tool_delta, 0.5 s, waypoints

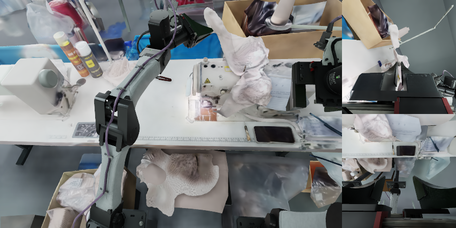R 314 390 257, 1 89 45, 100 3 -8, 87. L 100 379 593, 82 -2 58, 25 -89 -39, 9. Camera 700, -7 84 54, 100 9 0

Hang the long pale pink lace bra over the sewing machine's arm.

R500500500 L499436500506489454491
